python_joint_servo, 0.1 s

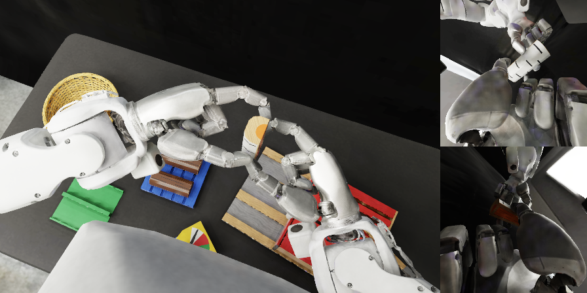R joints 77 -58 -8 118 -42 -39 22, 389 1 353, 4 100 1, -100 4 -2, 35, tips -46 -75 195, -44 -121 195, -21 -78 98, -2 -81 93, 17 -87 81. L joints 42 -56 44 120 -68 -4 -1, 388 11 388, -8 -97 -25, 99 -10 5, 53, tips -51 69 198, -49 131 197, -19 78 100, 0 81 94, 19 84 83. Camera 197 -11 842, 34 12 -93, 34 -94 0
right.servo_j([1.338, -1.005, -0.143, 2.057, -0.742, -0.681, 0.378])
right.gripper.move(0.035)
right.move_thumb(-0.046, -0.075, 0.195)
right.move_index(-0.044, -0.121, 0.195)
right.move_middle(-0.021, -0.078, 0.098)
right.move_ring(-0.002, -0.081, 0.093)
right.move_little(0.017, -0.087, 0.081)
left.servo_j([0.738, -0.971, 0.773, 2.091, -1.181, -0.065, -0.011])
left.gripper.move(0.053)
left.move_thumb(-0.051, 0.069, 0.198)
left.move_index(-0.049, 0.131, 0.197)
left.move_middle(-0.019, 0.078, 0.100)
left.move_ring(0.000, 0.081, 0.094)
left.move_little(0.019, 0.084, 0.083)

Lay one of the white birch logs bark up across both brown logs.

right.servo_j([1.338, -1.005, -0.143, 2.057, -0.743, -0.681, 0.377])
right.gripper.move(0.018)
left.servo_j([0.734, -0.976, 0.774, 2.097, -1.182, -0.075, -0.016])
left.gripper.move(0.018)
left.move_thumb(-0.047, 0.077, 0.196)
left.move_index(-0.046, 0.123, 0.195)
